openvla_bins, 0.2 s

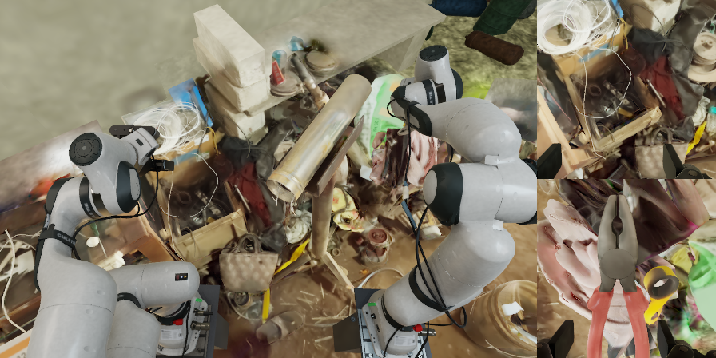R 580 -216 1141, 36 38 85, -40 -77 51, 76. L -353 -36 955, 3 6 100, 100 3 -3, 89. Camera 1195, 0 -51 -86

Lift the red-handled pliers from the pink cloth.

130 130 132 128 128 129 217 128 128 128 128 128 128 255
